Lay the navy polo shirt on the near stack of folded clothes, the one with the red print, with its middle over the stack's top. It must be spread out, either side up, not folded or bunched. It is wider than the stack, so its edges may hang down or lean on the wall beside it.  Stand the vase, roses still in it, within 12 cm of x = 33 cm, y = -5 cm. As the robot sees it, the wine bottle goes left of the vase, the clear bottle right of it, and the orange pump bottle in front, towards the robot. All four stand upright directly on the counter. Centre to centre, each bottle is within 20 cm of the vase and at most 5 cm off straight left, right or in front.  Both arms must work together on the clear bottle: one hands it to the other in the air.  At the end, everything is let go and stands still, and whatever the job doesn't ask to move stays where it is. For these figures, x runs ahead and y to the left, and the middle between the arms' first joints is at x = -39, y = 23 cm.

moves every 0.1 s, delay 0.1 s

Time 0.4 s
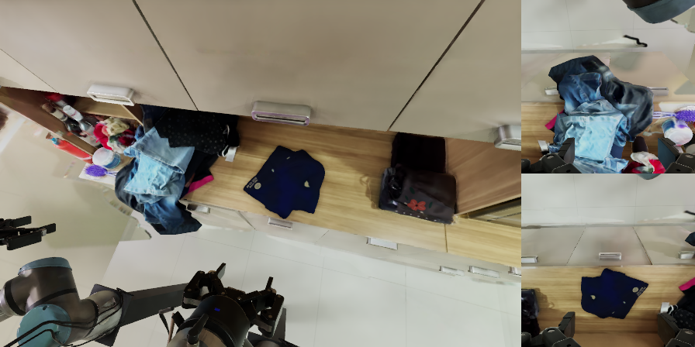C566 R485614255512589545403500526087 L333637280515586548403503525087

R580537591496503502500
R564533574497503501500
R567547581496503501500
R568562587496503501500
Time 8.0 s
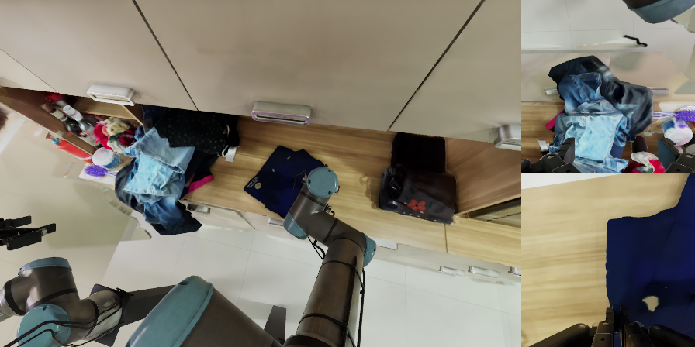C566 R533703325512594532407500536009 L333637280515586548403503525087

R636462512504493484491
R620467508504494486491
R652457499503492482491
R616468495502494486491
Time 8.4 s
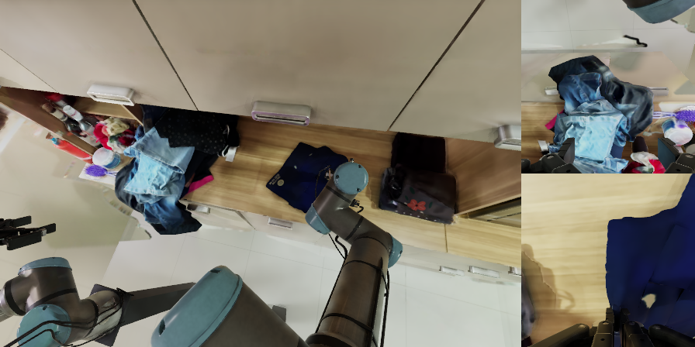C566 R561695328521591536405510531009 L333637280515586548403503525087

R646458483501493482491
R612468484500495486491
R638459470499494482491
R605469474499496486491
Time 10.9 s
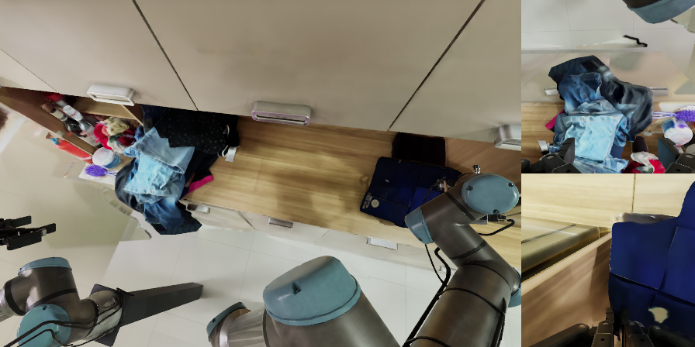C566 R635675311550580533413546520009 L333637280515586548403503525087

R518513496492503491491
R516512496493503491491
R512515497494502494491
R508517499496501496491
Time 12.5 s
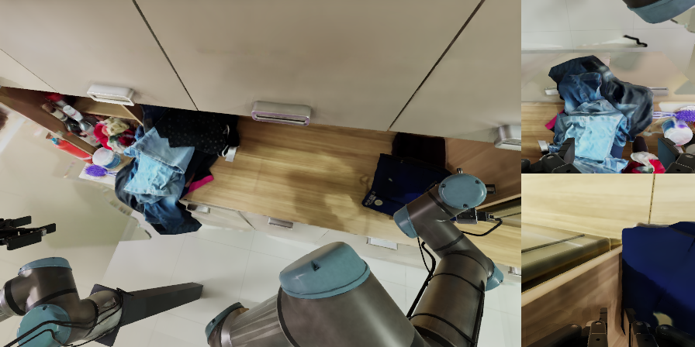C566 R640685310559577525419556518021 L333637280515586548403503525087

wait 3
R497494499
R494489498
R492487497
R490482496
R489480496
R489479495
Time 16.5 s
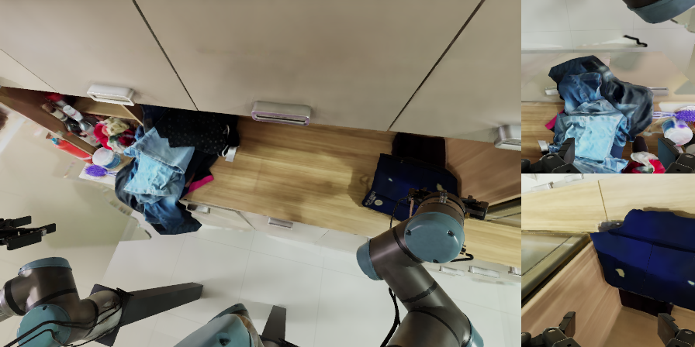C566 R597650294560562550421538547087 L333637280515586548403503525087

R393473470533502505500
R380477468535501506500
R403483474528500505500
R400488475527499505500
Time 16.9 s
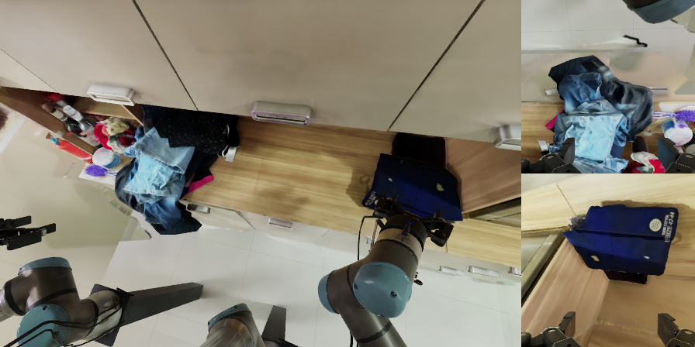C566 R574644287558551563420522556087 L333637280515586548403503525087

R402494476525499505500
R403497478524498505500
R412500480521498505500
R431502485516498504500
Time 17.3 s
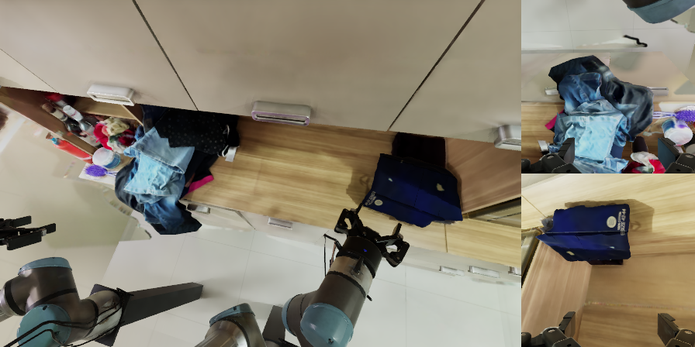C566 R552642281556540573419507558087 L333637280515586548403503525087

R454502490510498503500
R473502494506499502500
R486501497503499501500
R494500499
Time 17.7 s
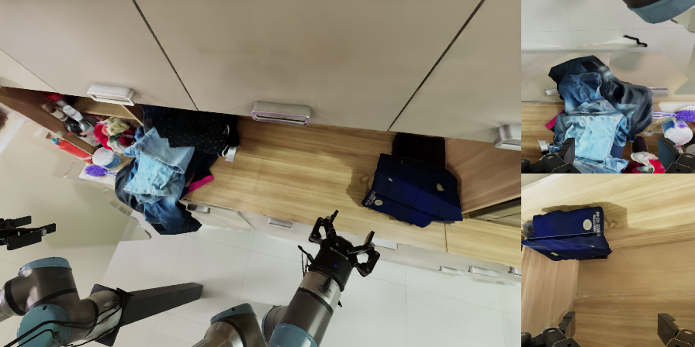C566 R541643279554535577418501557087 L333637280515586548403503525087

R497500500
hold
hold
hold
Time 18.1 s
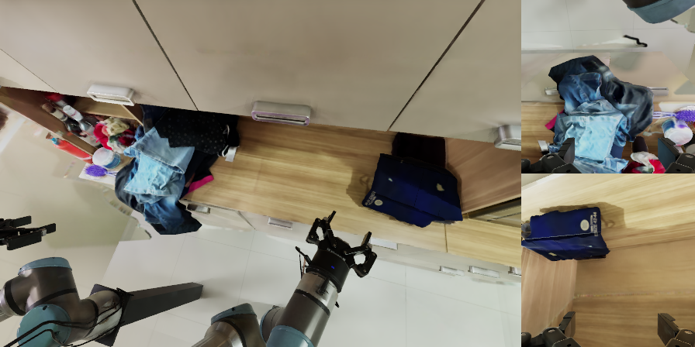C566 R540643279554534577418500557087 L333637280515586548403503525087

hold
L498501501500500501500
L494503504501499504500
L486506509501497508500
L477511516502495514500
L466514522503494520500
L455516527503493527500
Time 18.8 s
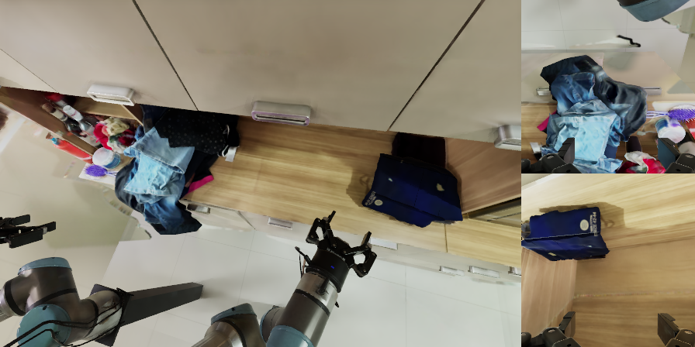C566 R540643279553534577418500557087 L329638282507587550403495523087

L444516530503492533500
L434514532503491539500
L425510533503492544500
L419504533502493549500
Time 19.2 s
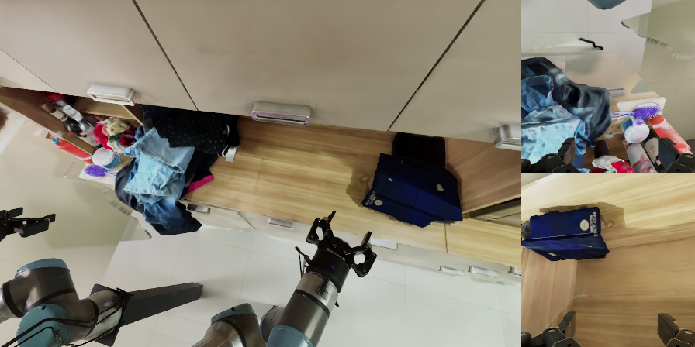C566 R540643279554534577418500557087 L315642290480583551407468515087

L416496532501494554500
L415488531499496558500
L418479531496499561500
L425471531494501564500
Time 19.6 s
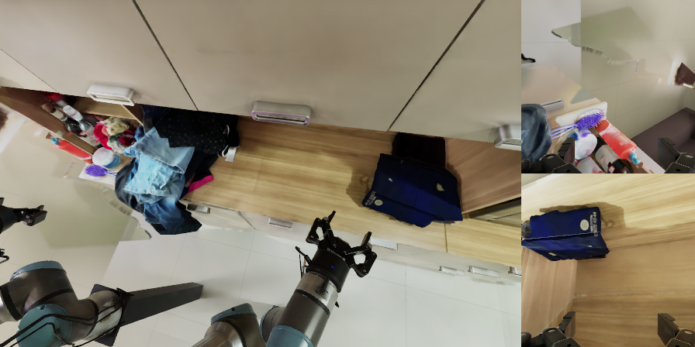C566 R540643279554534577418500557087 L295641297443565550429430511087

L434466533490504565500
L446463535487507566500
L459463539484511566500
L473468544480514566500
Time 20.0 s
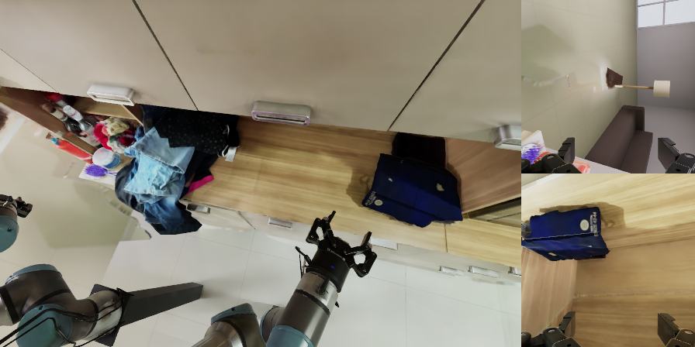C566 R540643279554534577418500557087 L278631306417526549483404522087

L486475548477516564500
L498487552474518562500
L509500555472520558500
L518515556470522555500
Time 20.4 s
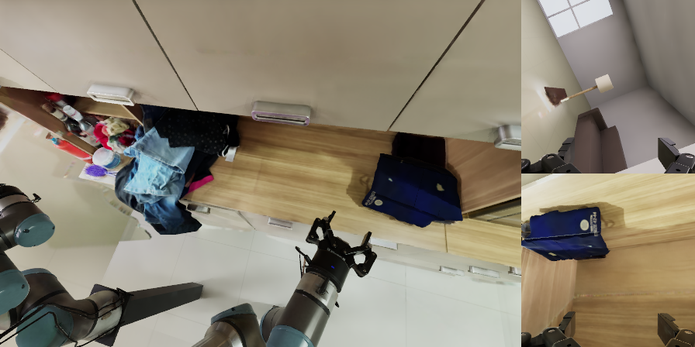C566 R540643279554534577418500557087 L275626317418496557530412537087

L525531555468524550500
L530546551466525546500
L532560545466526541500
L532570538466526536500
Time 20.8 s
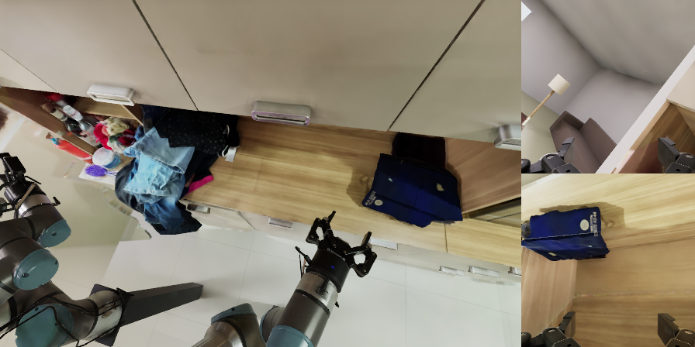C566 R540643279554534577418500557087 L282635331438483577572449547087

L532578530467525531500
L530581522468524527500
L528582514470522522500
L525578508473520518500
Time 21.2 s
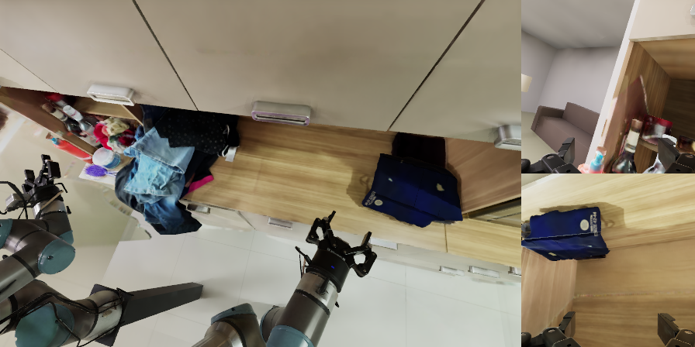C566 R540643279554534577418500557087 L289653338458493591590481540087

L521571502476518514500
L518562498479515511500
L514550496483512508500
L510537496488509506500
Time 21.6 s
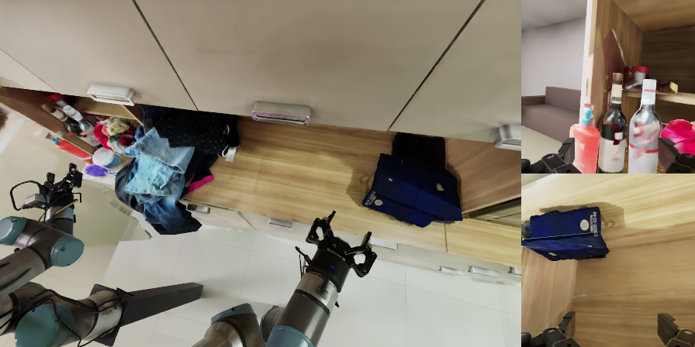C566 R540643279554534577418500557087 L294668338471506595595496530087

L506524497492505504500
L503514498496503502500
L502508498
L501504499
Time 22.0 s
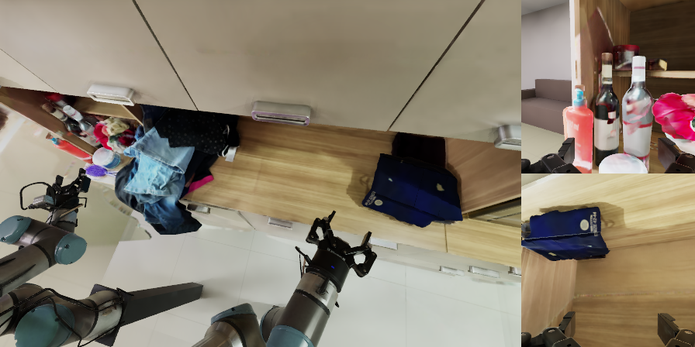C566 R540643279554534577418500557087 L295672337474510596596500526087

L500502499
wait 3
L500501501
L502502503499502501500
L505503507498505501500
L508504512497508502500
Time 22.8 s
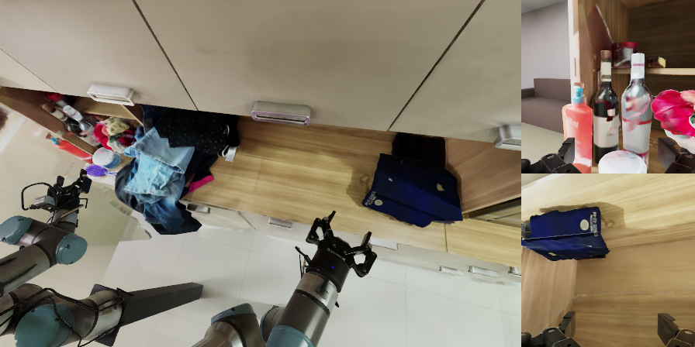C566 R540643279554534577418500557087 L295674337475511596597500525087

L511506516496511502500
L513508519495514502500
L514510521495517502500
L515512522494519502500
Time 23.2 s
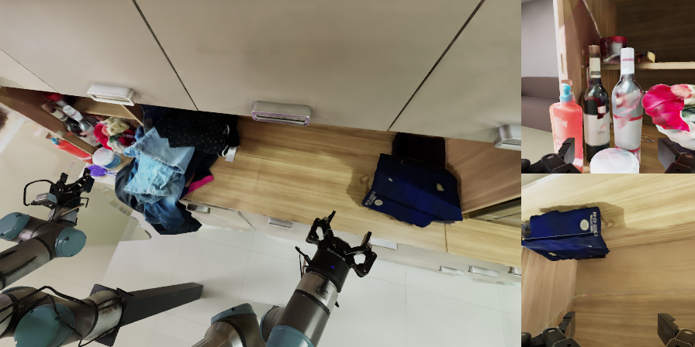C566 R540643279554534577418500557087 L298675341484514598599503516087

L515513521494521502500
L515514518494522502500
L513514515495523501500
L511513511495524500500
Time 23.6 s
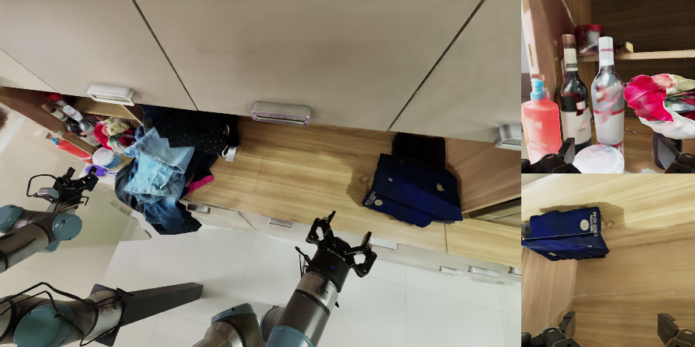C566 R540643279554534577418500557087 L302679346501519598600505498087

L509512506496524499500
L507511502497524499500
L504509497498523498500
L502507493499522498500
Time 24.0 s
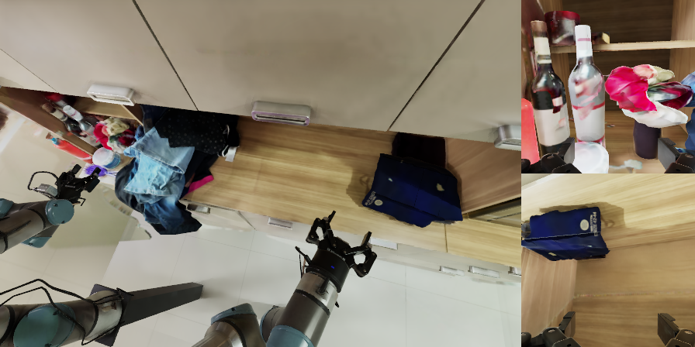C566 R540643279554534577418500557087 L304682347523522595597503476087

L500505490499520497500
L498503489500518497500
L497501488500516497500
L497500489501513497500
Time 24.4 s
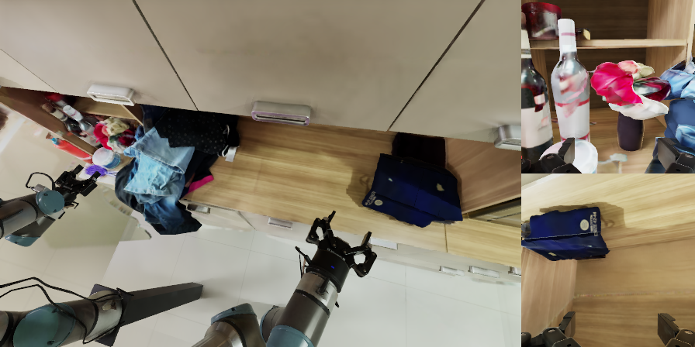C566 R540643279554534577418500557087 L304684344538522590592501461087

L497499492501509498500
L498499495501506499500
L499499498500503499500
hold
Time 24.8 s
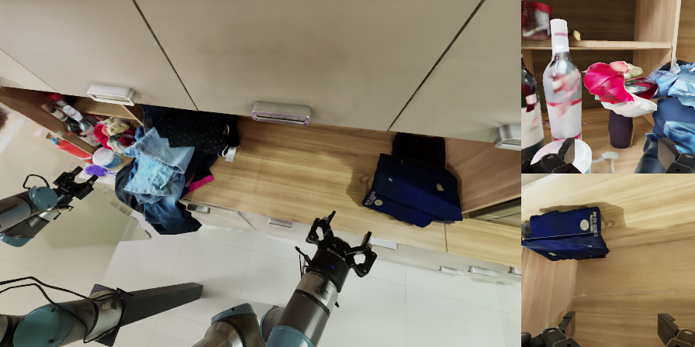C566 R540643279554534577418500557087 L303684343544521587589500455087

hold
hold
hold
hold
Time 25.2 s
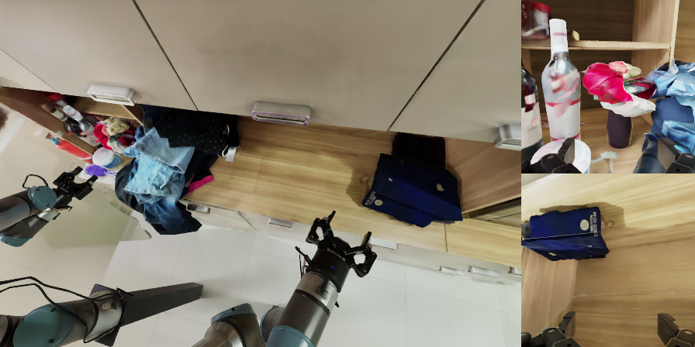C566 R540643279554534577418500557087 L303683343544521587589500455087

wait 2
L503502505
L506503509
L510504514501501500500
L511504515
L512505517
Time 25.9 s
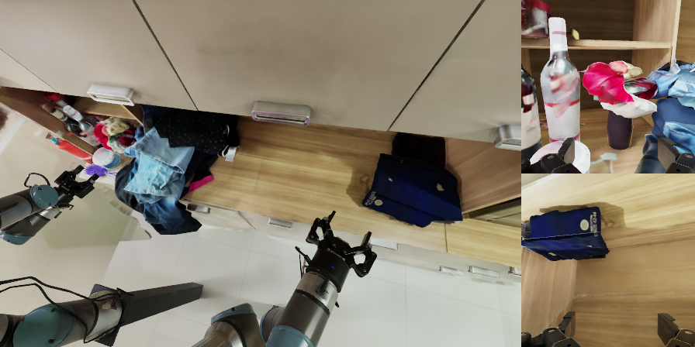C566 R540643279554534577418500557087 L305684345544521587589499455087

L512505518
L513506519501501500500
L513506519
L514506520501502500500
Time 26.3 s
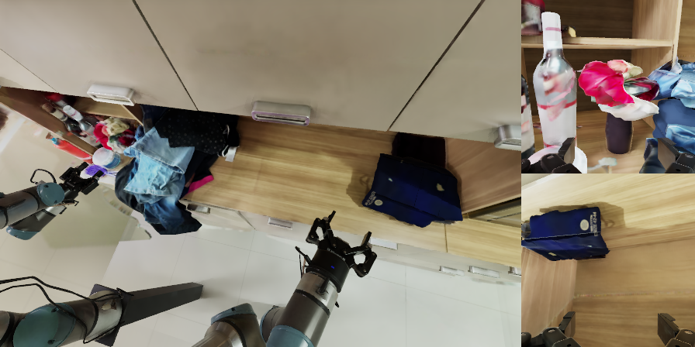C566 R540643279554534577418500557087 L308685349545520587589500454087

L514506520
L514506520
L511505516
L511505516501501499500
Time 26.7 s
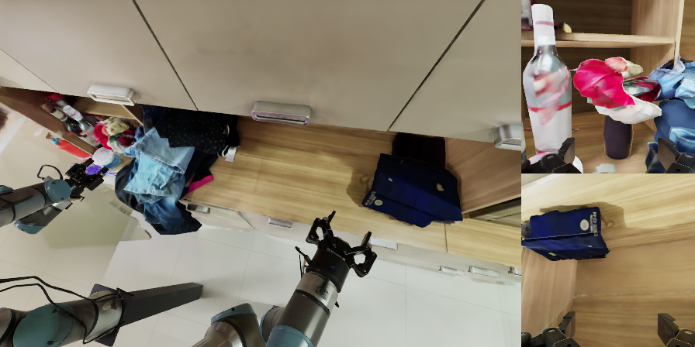C566 R540643279554534577418500557087 L311687354546520586588500453087

L512505516
L512505518
L513506519
L514506520501501500500
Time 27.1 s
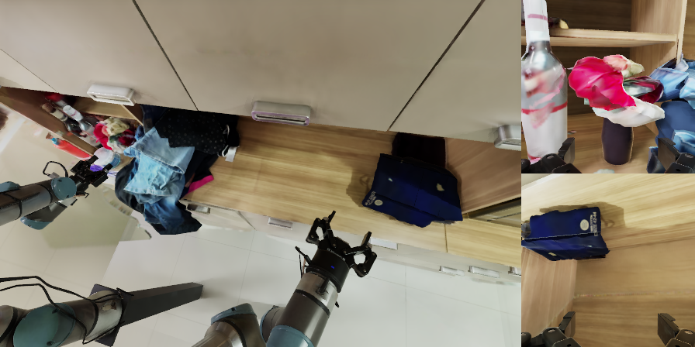C566 R540643279554534577418500557087 L313688358547519586588500452087

L514506520
L514506520501502500500
L513505518
L513505518
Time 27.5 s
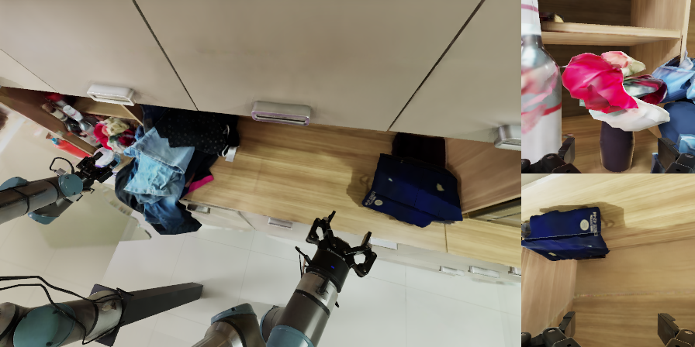C566 R540643279554534577418500557087 L317689363548518586587500452087

L513505518
L513506519501501499500
L514506520
L514506520
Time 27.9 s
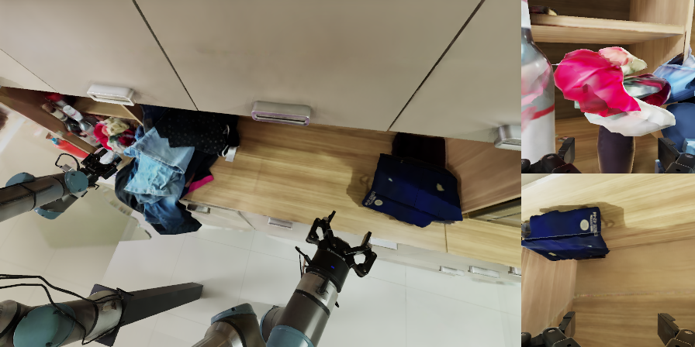C566 R540643279554534577418500557087 L320691368549518586587500451087

L514506520501501500500
L514506520501502500500
L513506519
L513505519
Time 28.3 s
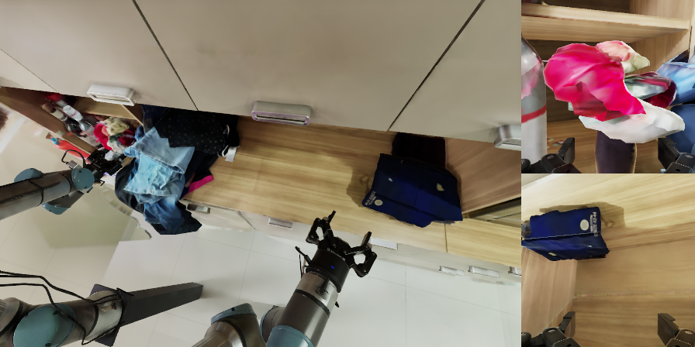C566 R540643279554534577418500557087 L323692373550517585586500450087

L513505519
L513505519
L512505518
L512505517
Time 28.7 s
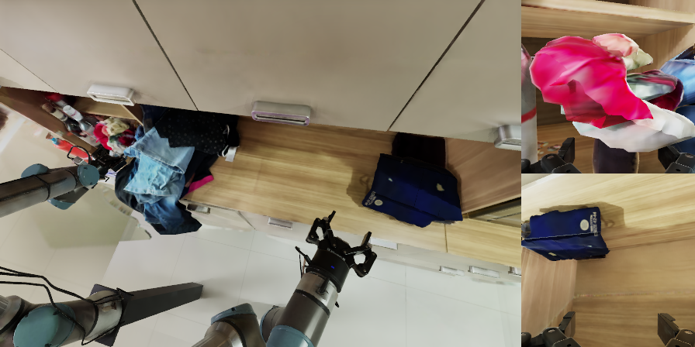C566 R540643279554534577418500557087 L326693377550517585586500449087

L511504515501500499500
L510504514
L509503513
L508503512
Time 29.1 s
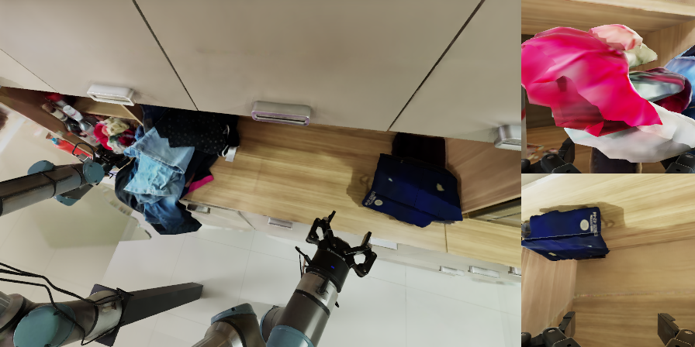C566 R540643279554534577418500557087 L328694380550516585586500449087

L507502511
L506502509
L505502508
L505502507
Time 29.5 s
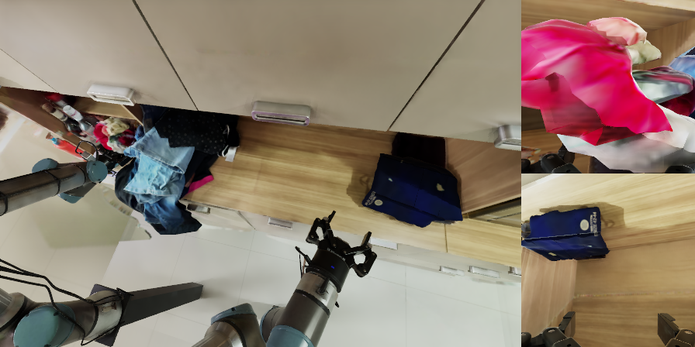C566 R540643279554534577418500557087 L329695383550516585586500449087

L505502506
L504502506
L504502506
L504501505
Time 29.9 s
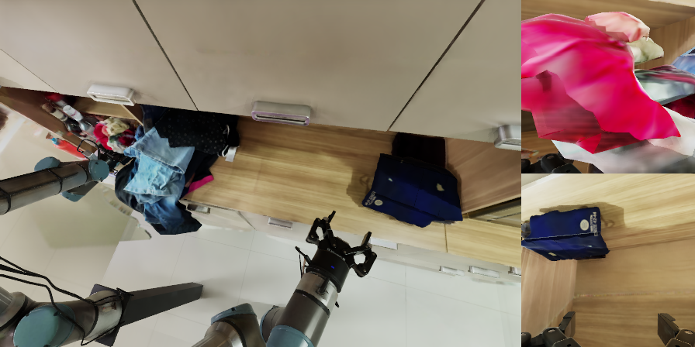C566 R540643279554534577418500557087 L330695385550516585586500449087

L503501505
L503501504
L503501504
L503501503
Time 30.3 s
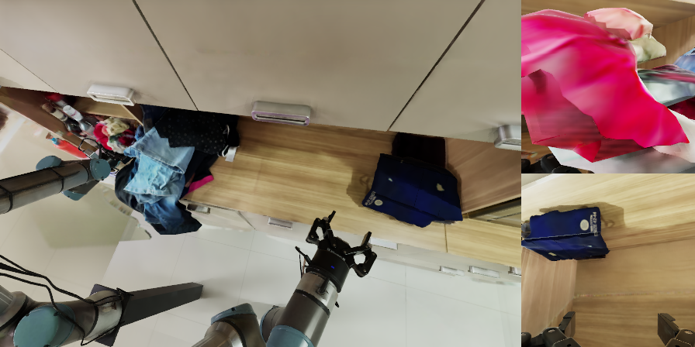C566 R540643279554534577418500557087 L331695386550516585586500449087

L503501503
L503501503
L503502503
L503502503
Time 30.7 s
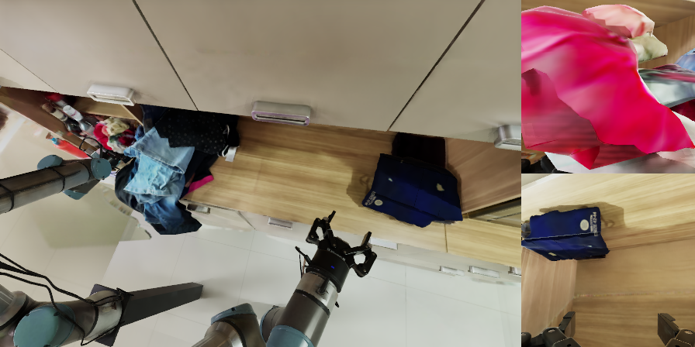C566 R540643279554534577418500557087 L332695387550516585586500449087

L503502503
L502501504
L502501504
L502501503
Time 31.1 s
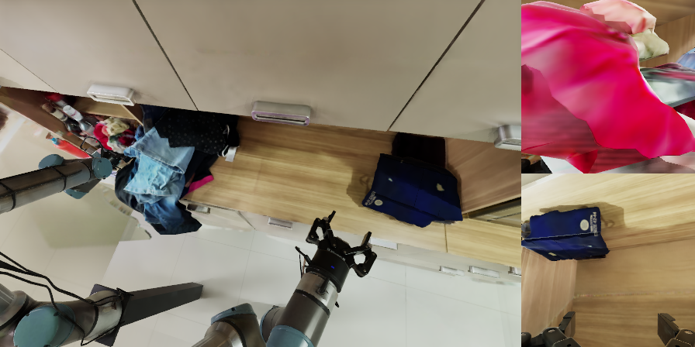C566 R540643279554534577418500557087 L332695388550516585586500449087

L502501502
hold
hold
hold
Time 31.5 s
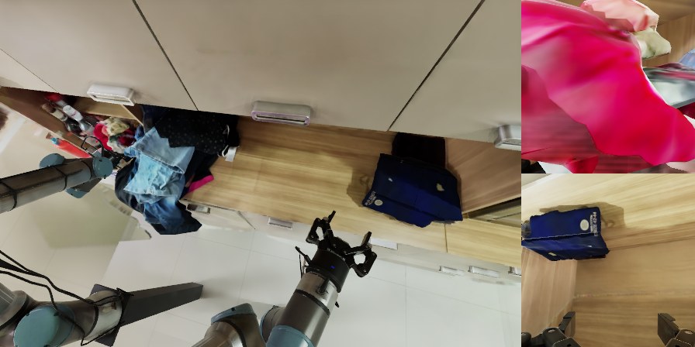C566 R540643279554534577418500557087 L333696388550516585586500449087

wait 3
L499500500500501500460
L499500500500501500460
L499500500500501500460
hold
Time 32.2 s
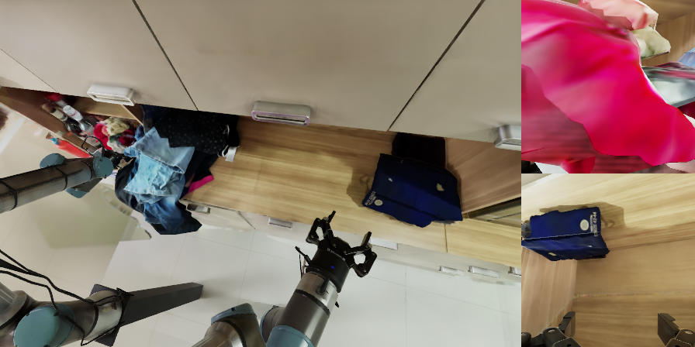C566 R540643279554534577418500557087 L333696388551516585586500449070

L500500500500500500460
L500500500500500500472
L500500500500500500476
L500500500500500500476
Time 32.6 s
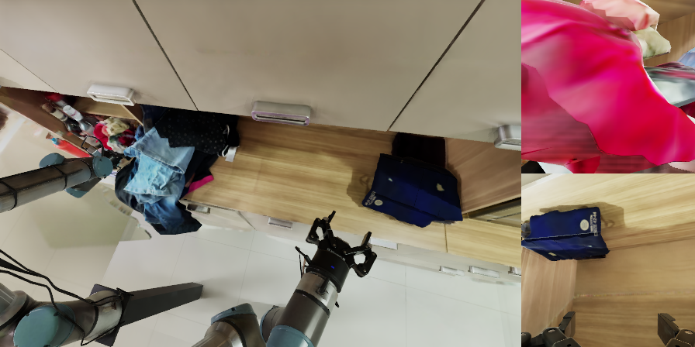C566 R540643279554534577418500557087 L333696388551516585586500448060

L500500500500500500476
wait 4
L497496495
L495493491500499500490
L493491489
L491488486500498500490
L490486485
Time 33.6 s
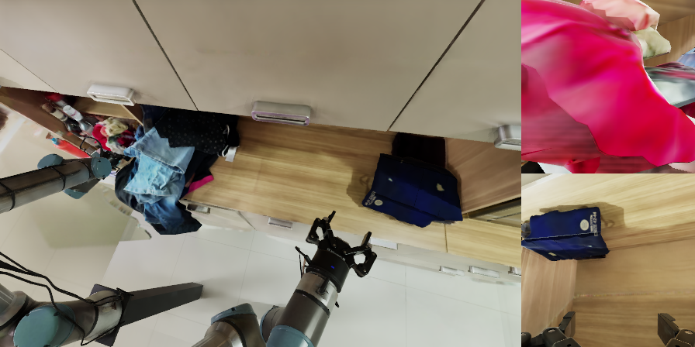C566 R540643279554534577418500557087 L331695386551516585586499449060

L490486485
L490485484500498500490
L490485483
L490485483501498500490
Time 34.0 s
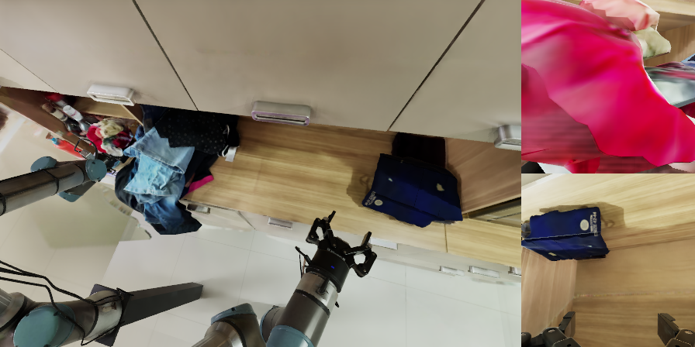C566 R540643279554534577418500557087 L329692383549516586587499450060

L490485483
L490484483501498500490
L491484484
L491483484500498500490
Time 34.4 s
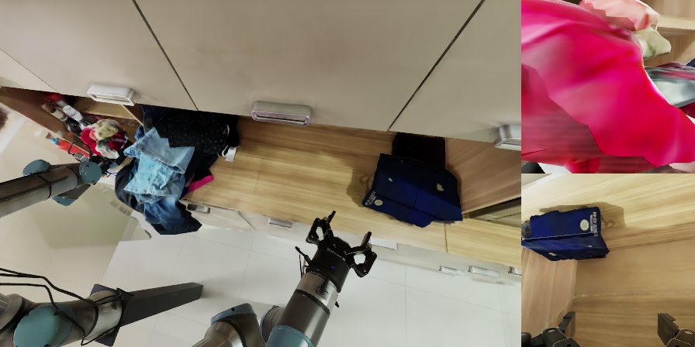C566 R540643279554534577418500557087 L327689379548516586587500452060

L492483484
L493483484500498500490
L493482485
L493481485500498500490
